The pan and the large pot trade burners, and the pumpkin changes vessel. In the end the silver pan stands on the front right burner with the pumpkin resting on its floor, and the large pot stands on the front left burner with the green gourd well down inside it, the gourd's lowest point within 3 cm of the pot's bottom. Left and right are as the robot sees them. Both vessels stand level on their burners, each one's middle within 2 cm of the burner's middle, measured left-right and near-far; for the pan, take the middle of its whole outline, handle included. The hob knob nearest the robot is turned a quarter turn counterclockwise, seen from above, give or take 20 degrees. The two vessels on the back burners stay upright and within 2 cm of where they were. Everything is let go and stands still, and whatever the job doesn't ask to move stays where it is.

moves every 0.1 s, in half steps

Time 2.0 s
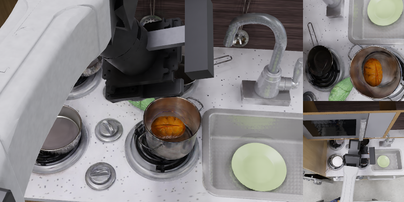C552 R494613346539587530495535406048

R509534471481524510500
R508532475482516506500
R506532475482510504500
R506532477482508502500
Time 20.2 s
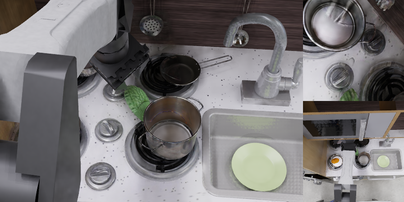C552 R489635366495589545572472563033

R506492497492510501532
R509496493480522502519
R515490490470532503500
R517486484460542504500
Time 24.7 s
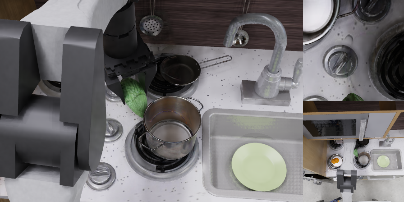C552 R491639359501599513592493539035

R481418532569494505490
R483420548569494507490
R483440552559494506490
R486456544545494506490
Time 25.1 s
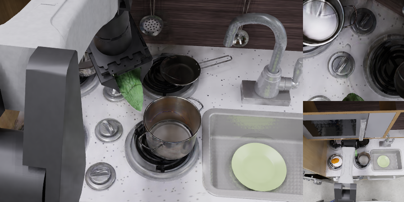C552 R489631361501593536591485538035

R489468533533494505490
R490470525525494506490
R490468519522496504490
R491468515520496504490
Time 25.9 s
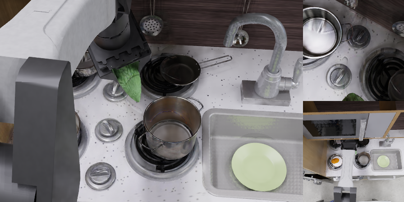C552 R488628364499589545591482537035

R496494504
R498506498
R500508496
R502508496
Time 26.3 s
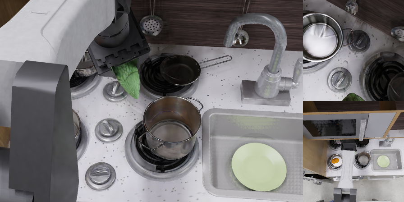C552 R488627365497588548591483537035

R502506498
R502506498
R502506498
R502506498
R502504498
R500504498
R500504498
R502498500500496504490
R504490500505490508490
R508472501512480519490
R510454503519470526490
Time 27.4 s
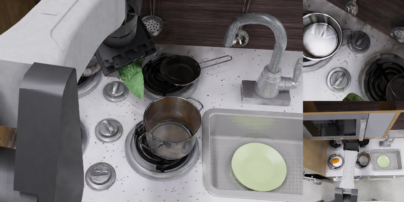C552 R490627365490586550590486541035

R517436490532464537490
R518418478543460544490
R523416449555466547490
R523428425561474546490
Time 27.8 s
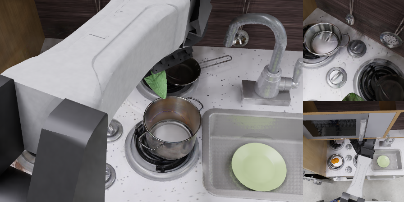C552 R498620361470574560587496548035

R515466430558478542490
R511488453556482537490
R506512481551482527490
R503526492544484520490
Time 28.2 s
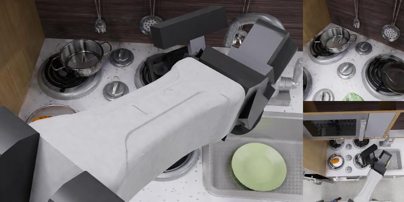C552 R503623346453550573586507550035

R502520502537486510490
R505520508531490505490
R507520511522492500490
R507528509514494499490
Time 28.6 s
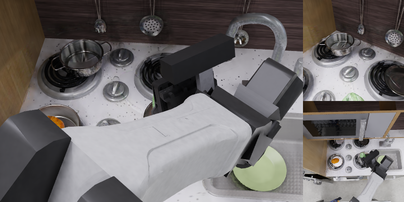C552 R503627345449538577584504554035

R505522510508496499490
R503514508506498499490
R503506508
R503506508
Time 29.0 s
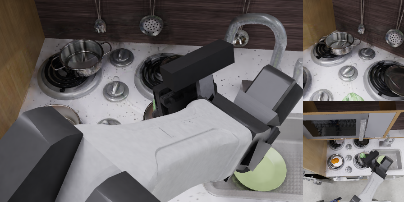C552 R504629346448537577584503555035

R501506506
R500506504
R500506504
R498506502
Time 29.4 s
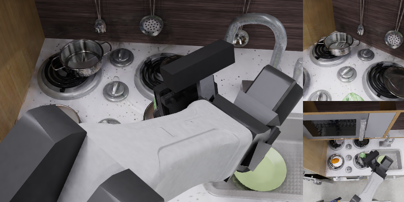C552 R504629346448536577583502555035

R498504500
hold
hold
hold
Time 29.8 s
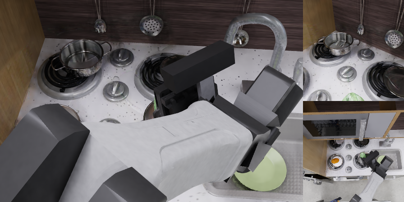C552 R504629346448536577583502555035

R498498500498500500514
R500498500498500500514
R500498500498500500511
hold
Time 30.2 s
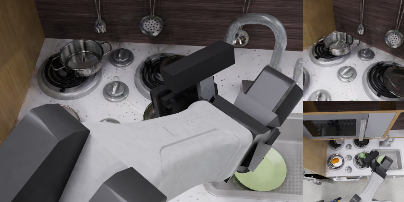C552 R504629346448536577583502555047

R500482500496502500500
R500466500494506501500
R504438498486516499500
R510408497480526496500
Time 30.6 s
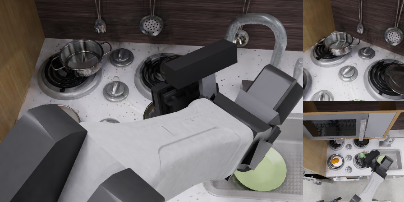C552 R504628346449538577585507552047

R523412484467540489474
R529434467456554486474
R537472448443564490486
R542500436435572494508
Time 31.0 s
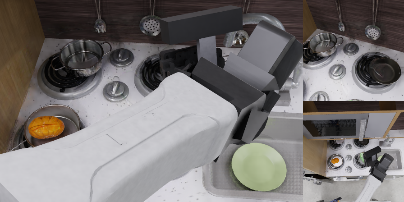C552 R508619343469554578594509531022

R546504433433574493500
R545498431437574490500
R540488438446566487500
R536484442455558488500
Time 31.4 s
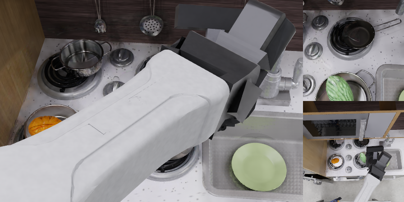C552 R512621337490574566599512502021

R527482451465544489500
R520482460473534491500
R513486471481522494500
R506488479487514495500
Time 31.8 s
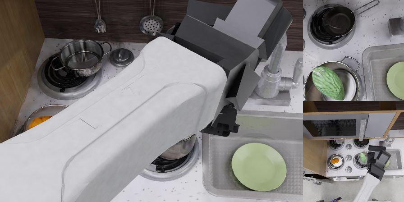C552 R515621332502583556598509483021

R505486485491508495500
R505484489493506495500
R503482492495504494500
R503482494497504494500
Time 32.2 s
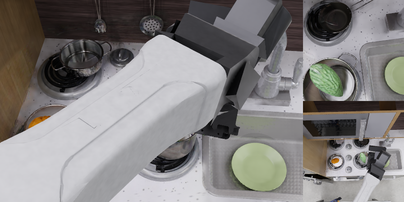C552 R516620331504584554598508481021

R504486496
R502490496
R500492496
R500492500
